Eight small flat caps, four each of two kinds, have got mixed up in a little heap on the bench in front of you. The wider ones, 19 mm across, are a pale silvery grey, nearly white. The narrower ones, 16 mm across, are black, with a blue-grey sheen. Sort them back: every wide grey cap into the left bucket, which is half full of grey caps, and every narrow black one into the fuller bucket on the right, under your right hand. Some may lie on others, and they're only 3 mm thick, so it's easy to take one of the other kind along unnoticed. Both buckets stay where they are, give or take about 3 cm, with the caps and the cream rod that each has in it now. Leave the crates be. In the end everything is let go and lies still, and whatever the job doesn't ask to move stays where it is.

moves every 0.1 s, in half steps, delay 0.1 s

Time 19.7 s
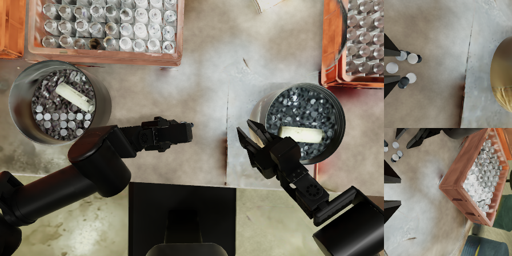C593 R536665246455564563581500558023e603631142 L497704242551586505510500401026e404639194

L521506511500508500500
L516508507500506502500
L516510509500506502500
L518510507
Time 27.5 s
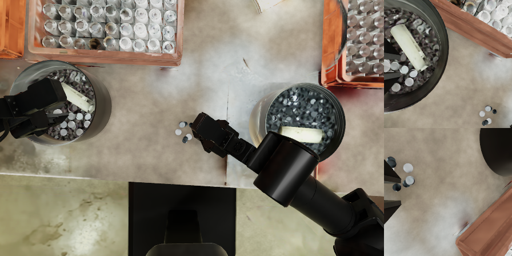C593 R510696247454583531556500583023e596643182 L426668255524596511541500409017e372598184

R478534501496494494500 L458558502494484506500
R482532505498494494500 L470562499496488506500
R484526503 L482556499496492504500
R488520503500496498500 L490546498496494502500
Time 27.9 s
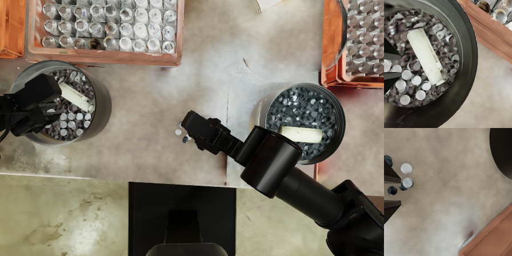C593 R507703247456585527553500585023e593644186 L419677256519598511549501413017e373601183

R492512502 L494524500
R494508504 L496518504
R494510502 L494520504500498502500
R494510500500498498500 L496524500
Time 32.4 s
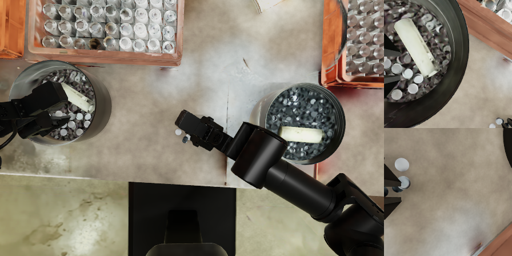C593 R504713247457587526550500586014e592644189 L424678254525596512544500410026e372600182

R522450501502504504500 L530472495504508494500
R546426502504508506500 L556454489504512490500
R564410495506510510500 L579436486505516486500
R570412497508512510500 L584432488507516486500
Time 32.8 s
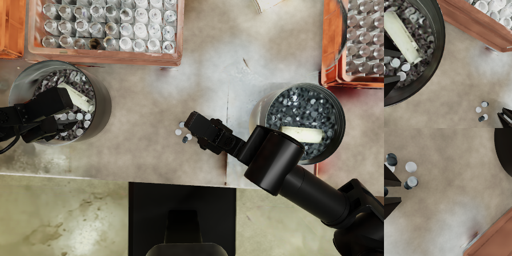C593 R508705246456586527552501585014e596642187 L431672252530595512538499408026e372598181

R566424493506512508500 L578438493507514486500
R538458496504506504500 L546464498506508492500
R514486501 L516486503
hold
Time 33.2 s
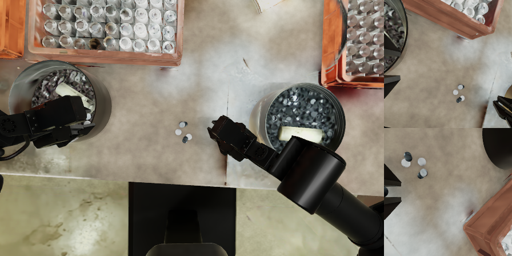C593 R520691245454582533558500582014e606636178 L445661250540591512530500404026e373601183

R498496502
R498496502
R498496502
R500498504
R500498504
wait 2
R510484502500506502500 L518508499502506498500
R520468503502514504500 L534516498502514494500
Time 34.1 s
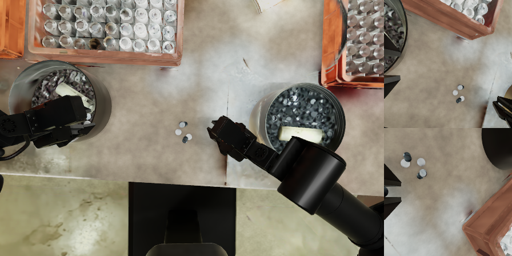C593 R521690245453582534558500581014e606636177 L445661250540591513529501404026e373602184

R530452501502520506500 L552526494500518492500
R536446496502524506500 L556532497502516492500
R542444500504526506500 L564536497502516492500
R544446500504524506500e498498454 L560540497500514494500
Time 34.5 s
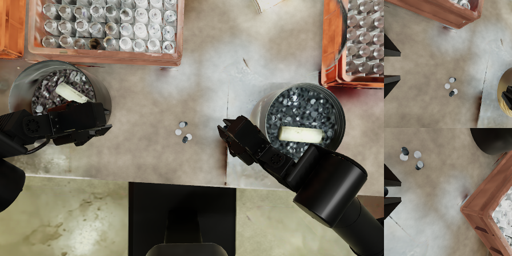C593 R526682246456580541568499574014e606637171 L454665250545589510519501402026e375607186

R550450504504524504500e502492460 L560542495498510494500
R554452508504526504500 L558542497500508496500
R557458511504526504500 L556544497500506496500
R559462513506524506500e510484463 L556544497500506496500
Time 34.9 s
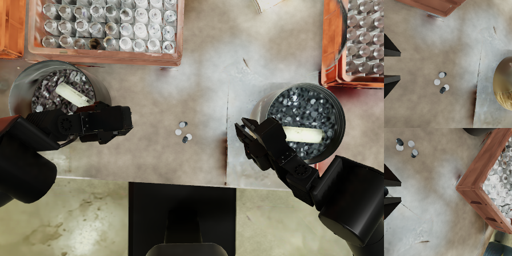C593 R536671247461577551579500561014e605637162 L465674249548587506512501401026e381616190

R565470517506522504500e529468467 L554546498
R571480517504522502500 L554546496500504498500
R569486523504522502500 L554548496
R567492523504522502500e519474475 L554548496
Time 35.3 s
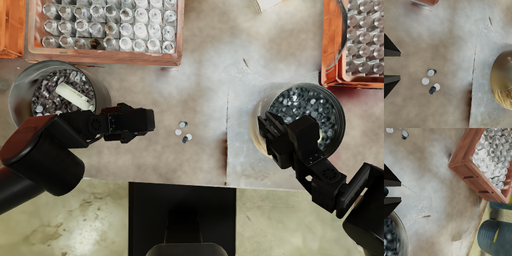C593 R550664252469573561589500546014e607633154 L477684249550586505509501400026e389626194

R567500523502522502500e521472477 L552550496
R571510521500520502500 L550550496498502500500
R567518521500522502500 L550552494
R567526519500522500500 L552550494
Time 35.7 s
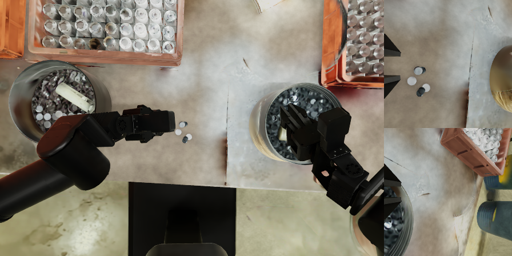C593 R563663257477571567595500532014e609629150 L487694248550586504508500400026e397633196

R538520508500514500500 L532532495
R528528503498510500500 L526528497
R526534503496510500500 L524532501
R524538501494510500500 L530532495
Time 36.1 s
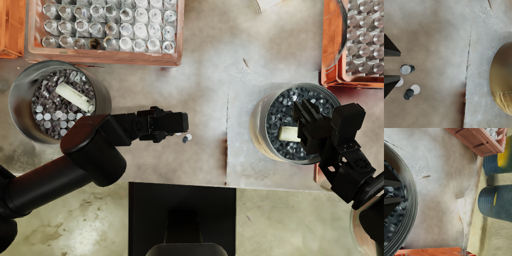C593 R572668260485571569598500522014e608629147 L494701247550586504508500400026e402637197

R512522501498506500500 L518520495
R506520500498502500500 L514516495
R504524498 L512518497
R504526496496502500500 L514518495
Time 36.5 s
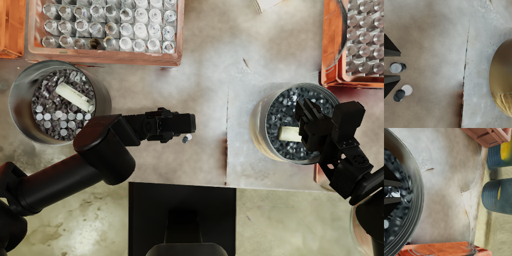C593 R575672260487572568598500518014e607630147 L498705247550586504508500400026e406639198

R502522496 L510516498
R502518498496502500500 L510516498
R502518500 L508516498
R500516500 L510514496
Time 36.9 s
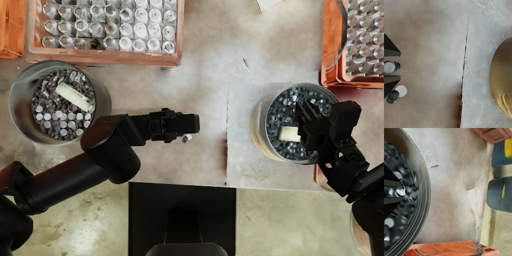C593 R576676260489573567598499517014e607630147 L500707247550586504508500400026e408640198

R500516500 L508514496
R500512498 L504508496
R498506496 L500506498
R498502496
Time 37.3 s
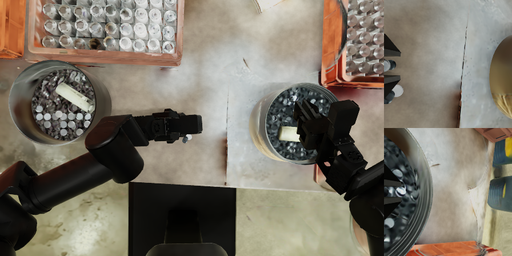C593 R576678260489574567599500517014e607630147 L502709246550586504507500400026e410641198

R498504496
R498502498
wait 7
R500500500498500500514 L500506498
R500500500498500500508 L500512498
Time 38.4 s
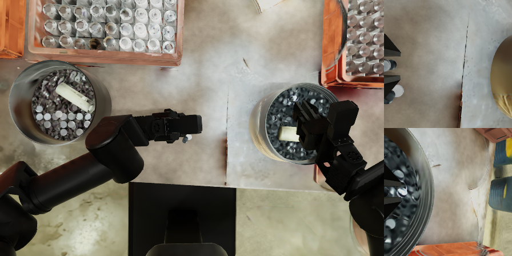C593 R576679260488574566599500517016e607630147 L502709246550586504507500400026e410641198

R502498502500502500505 L500516498
L500516500
L498510500
L498506500
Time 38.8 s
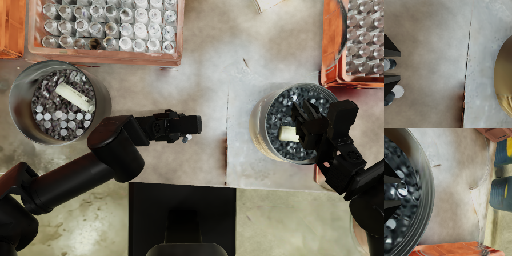C593 R576679260489574566599500517023e607630147 L502712246550586504507500400026e410642197

L500506500
L498504502
L500502500
hold
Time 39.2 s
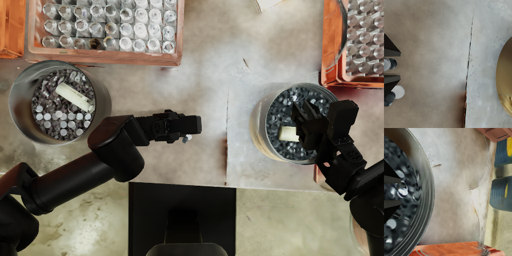C593 R576679260489574566599500517023e607630147 L502713246550586504507500400026e411642197

hold
R498496500502498500500 L500500500500498498486
R496494500504494500500 L500500500500498498486
R494490498506492500500 L498500500500500500490
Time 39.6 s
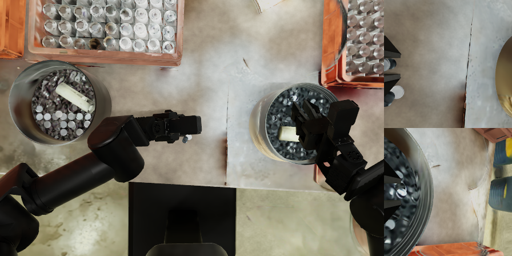C593 R576678260488574567598501517023e607630147 L502713246551586504508500400019e411642197

R490488494506492500500 L498500502500500500495
R488488493504494502500 L498500502500500500495
R486490493504494502500 L498500502500500500495
R486488493504494500500 L498496500500500500505
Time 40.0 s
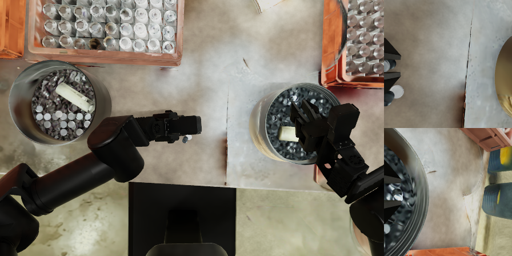C593 R574676260484571569598501522023e608628145 L502713246551586504508500400017e411642197

R484490493504494500500 L498492500
R484488495504494500500 L486470503500494498500
R484490493502494500500 L476452507500488496500
R451464486510486502500 L449432512502478492500
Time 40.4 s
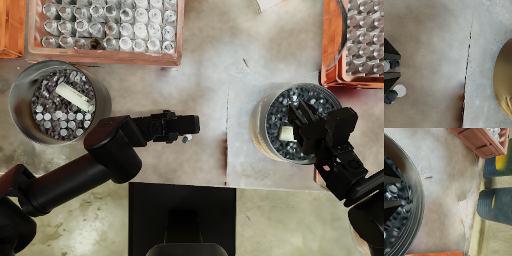C593 R571673259481568570597500525023e609626144 L501711246551586504509500400017e409642196

R421440480516480505500 L427422513504470490500
R411438474514478505500 L419426514504466490500
R419448476512482505500 L426436509502468492500
R453470484508490504500 L458464502500482496500
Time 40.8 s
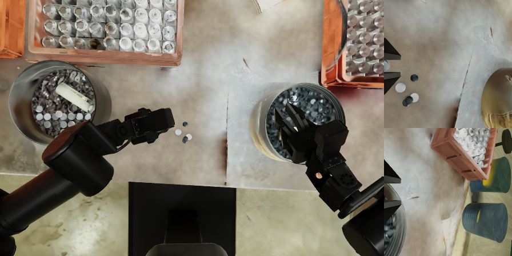C593 R558663257472561574593500536023e610624141 L488697250554583516528500404017e400638187

R484494491 L486488499
R498504496 L502500496
R498504498
R498502498
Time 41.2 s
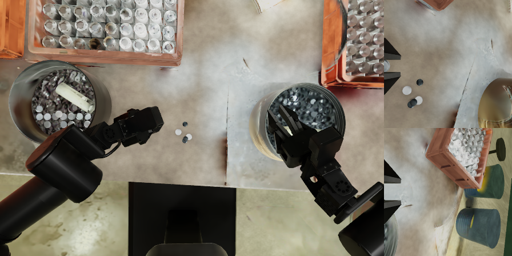C593 R553659255468558575592500540023e609624141 L483692250554582520535500406017e397637182

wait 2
R488510497498502498500 L488484501
R474518495496506498500 L476468503
R458524496 L460454508500500504500
R452528496496502500500 L454448508498500506500
R452534494494498498500 L450442512500498506500
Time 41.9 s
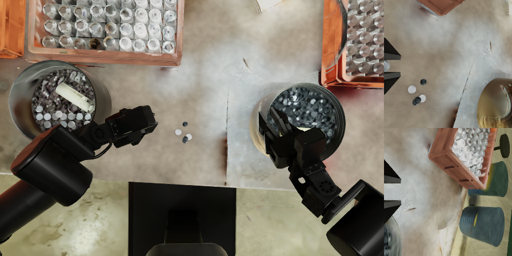C593 R549662254471560575593500537023e608627142 L479687250554582519535499406017e394635182

R450532496494496498500 L449442516502498506500
R452534496494494498500 L447446514500498506500
R452534498494490498500e496522538 L443448513498498508500
R454536498492488498500e498518542 L439452513498498508500
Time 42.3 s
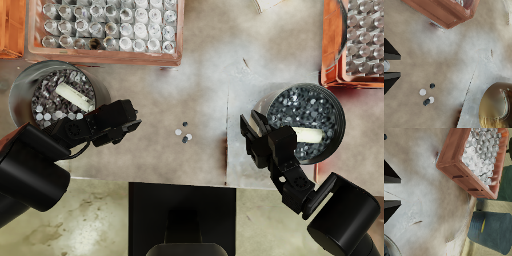C593 R538671252470565570592500540023e604633148 L468675251550585518536499407017e388628184

R456536496492488496500 L437454515500496508500
R456536496492486496500 L433462513498494510500
R456536498494484496500 L430468507497496512500
R456536500494484496500 L426476505497494514500
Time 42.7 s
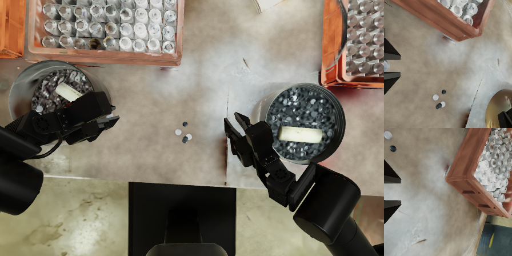C593 R530679251465570563588500548023e603637156 L456667253545588518538499408017e382620184

R456538498492484494500 L424480505497494514500
R456538498492482494500 L424490501493492514500
R456536500494482494500 L422496503493492516500
R458536500494480494500 L422506503493492516500
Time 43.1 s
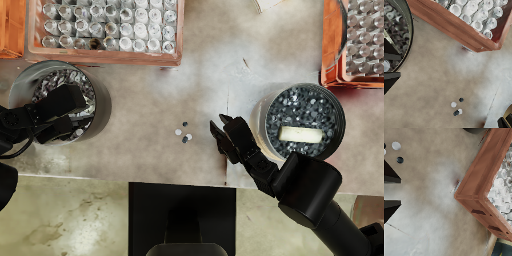C593 R521687250461575554581500558023e600640164 L441664254535592516542500409017e377612183

R456536500494480494500 L422514503493490516500
R458538502494480492500 L426528501491490514500
R456538500494478494500 L432538503493490512500e488466499
R456538502494478494500 L442552503494492510500e492480498
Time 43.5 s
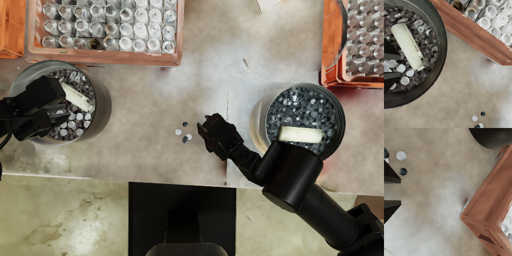C593 R513695248457579544572500569023e597643174 L427667255525596514548500412017e374605182

R458538504494478492500 L450558502494494510500
R460534504496480492500 L466564498494494508500
R468528505498484492500 L478556499496496504500
R474524503498486494500 L488544503496498502500
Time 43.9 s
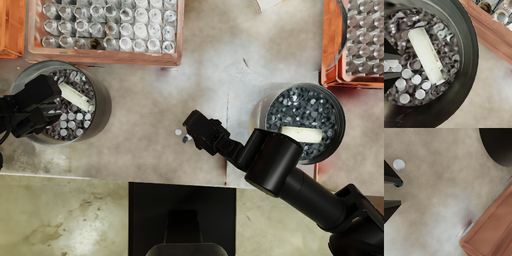C593 R506702248456583535562501578023e594644184 L419677255519598512551500414017e373604182

R484512503500492498500 L490526502
R486508505500494498500 L496520502
R486512503498492496500 L496520504
R486510503498492496500 L496524500500498502500
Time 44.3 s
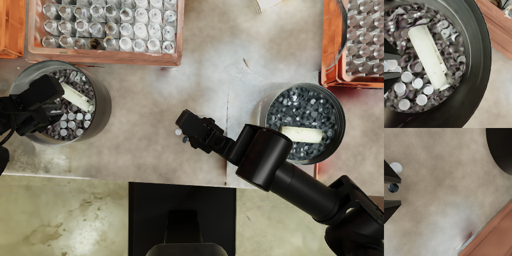C593 R503706248456585530557500582023e592644188 L417683255518598510552500414017e374606182

R488508505 L496520500
R490506502500496498500 L496518500498500502500
R490508502500494498500 L496516502
R490506502 L498516502
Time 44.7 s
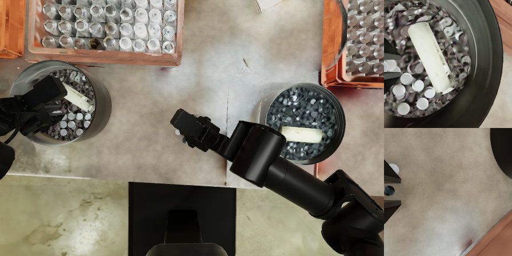C593 R500709248457586527553500585023e590644192 L417688255516598510552500415017e375608182

R490506502500496498500 L498514504
R492504502 L498510502
R496500504 L498504502
R498498504
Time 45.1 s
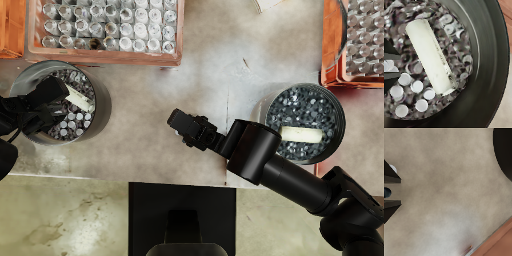C593 R499710248457587526551500586023e589644194 L417690255517598509552499415017e376609183

hold
hold
R498504502 L498500502500500502514
R500512500 L498500502500500502509
R500514500 L500500500500500500506
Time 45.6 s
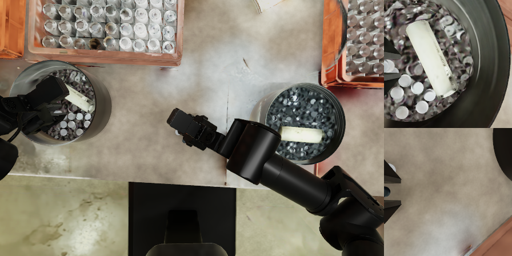C593 R499711248457586526551500586023e588644194 L416690255516598509552500415023e376609183

R502516500
R502510500
R502508500
R500506500
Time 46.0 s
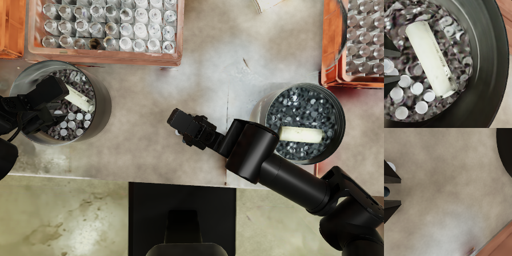C593 R499713248457586526551500586023e588644194 L416690256516598510552500415026e376609183

R500504500
hold
hold
hold
R500502500500500500487 L504490500502500498500
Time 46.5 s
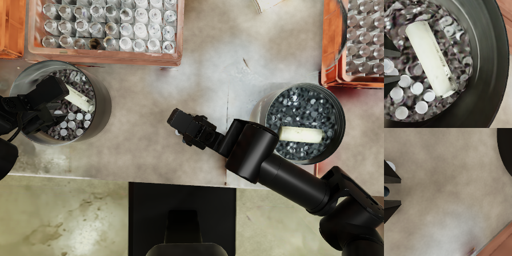C593 R499713248457586526551500586023e588644194 L416690256516598510552500415026e376609183

R500502500500500500487 L506478500504500494500
R502502500500500500491 L512466499508500490500
R504502500500500500495 L516462497508500490500
R504502500500500500495 L522464493508500490500
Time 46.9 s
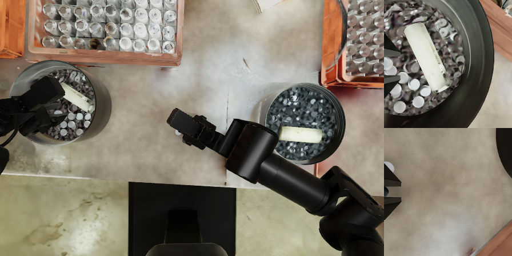C593 R499713248456586526551500586015e588644194 L418685255521597513552500415026e374607180

R504502498500500500495 L526466495508500490500
R502496498500500498505 L528470493506500490500
R502492498 L530470495506500490500
R512470499500502502500 L532470495508500490500
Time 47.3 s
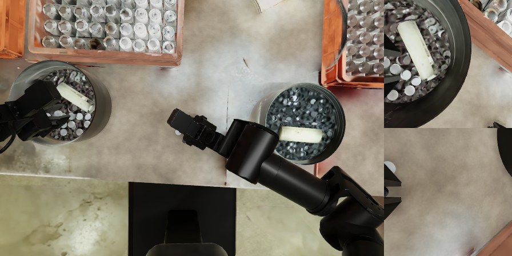C593 R499713248457587526551499586015e589644193 L424678254528594517552500415026e373605176

R524450503500504506500 L534470494508500492500
R552430504504508508500 L557452487509500486500
R572418503506510510500 L583432486513500477500
R580424500506510510500 L585432486513500477500
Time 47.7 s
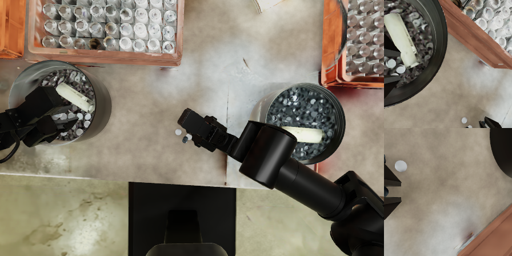C593 R507703248456585528554500584015e596641190 L433670253537590522552500415026e375608173

R574432501506510510500 L578440489513500481500
R542460498504506506500 L544464496510500490500
R514484499 L516484503504500496500
R496496498 L500496504
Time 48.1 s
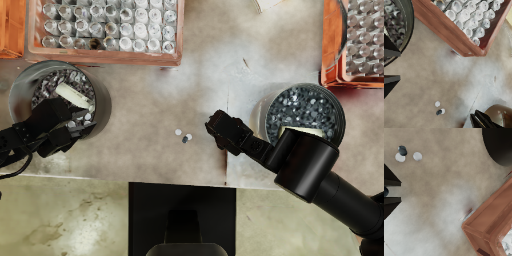C593 R519693248454582533558499581015e607635183 L445661250546584528552499415026e378615170

R494494500
R496496500
R496496500
hold
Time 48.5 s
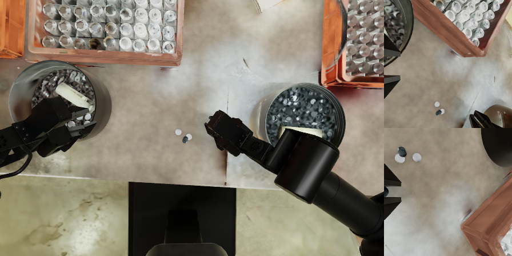C593 R518693248453582534558500581015e607635183 L445661251546584528552499415026e378615170

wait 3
R510484500500506502500 L516506497504506496500
R520466499500512502500 L532510495506512494500
R532450501502518504500 L545524486502514492500
R538442502504522504500 L551530486502514494500
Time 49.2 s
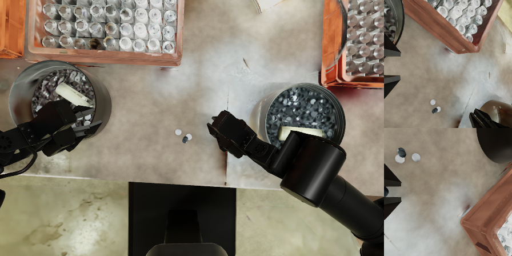C593 R520689248454581535561500579015e607635181 L448661251549582528549501413026e378615169

R544442502504522504500 L554534490502514496500
R544442502504522506500 L554534490502514496500
R550446504506524504500 L550536492502512498500
R552448504506524504500e518482463 L550538492502512498500
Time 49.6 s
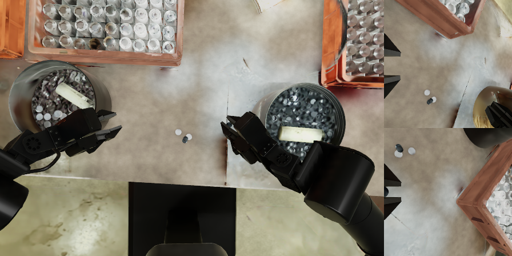C593 R529676248458578546574500568015e609634171 L460669248555580524540500408026e379618172

R556452505504522504500e531470469 L552540492500510498500
R567458511504522500500 L550540492500510500500
R569466513506522502500 L550540494500510502500
R569470513506522502500e528462457 L548540494500508502500
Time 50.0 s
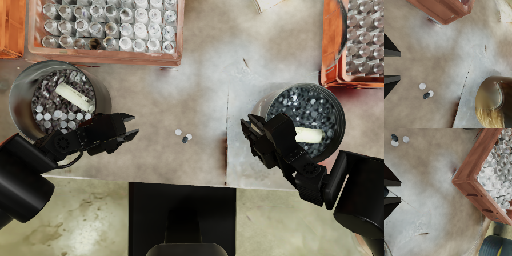C593 R540666250463576554583501555015e612630164 L469677246557580520533500406026e383623177

R573482513504520500500e528458459 L548542494500508502500
R575486515504518500500 L548544492498508502500
R577492517504518502500 L548544492498508504500
R577496517504520502500 L546544492498508504500
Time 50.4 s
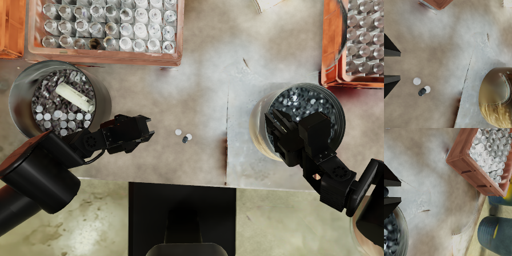C593 R553662253470573562590500544015e616624155 L478686245556581516528500404026e389629181

R577506517502520500500 L546544492500508504500
R575510517502520500500 L544544492500508504500
R573520517500522500500 L546544490498508504500
R571528513500522500500 L544546492498508504500
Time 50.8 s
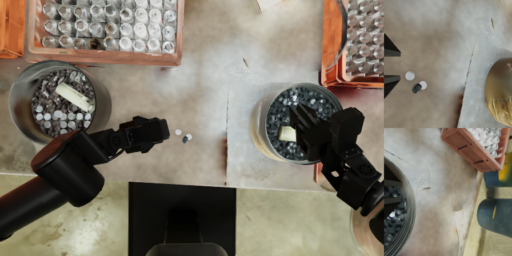C593 R568662257478571567595500531015e615622148 L487695243554583513523500403026e395634186

R542520508500512500500 L528528495
R528528503498510500500 L524524495500504502500
R526536505498510498500 L524526497
R526542501496510498500 L528528493500504502500
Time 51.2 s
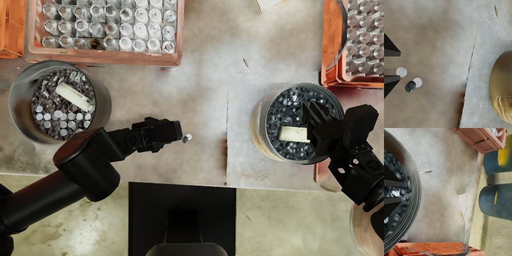C593 R577667259485571569598500522015e613622145 L492702242552585511520500402026e400638189

R514524499496504500500 L516516495
R508522498 L514512497500502502500
R506522500498502500500 L512514499
R506526498 L514516497500502502500
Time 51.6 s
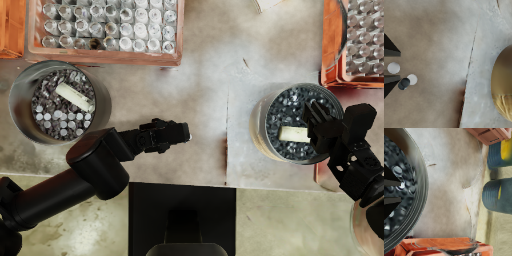C593 R580672259487572568598500519015e612623145 L496705241551585510519500402026e403640190

R504520500498502498500 L510514500
R502518500 L510510500500504502500
R502516502498500500500 L508510500
R502514502 L510508498
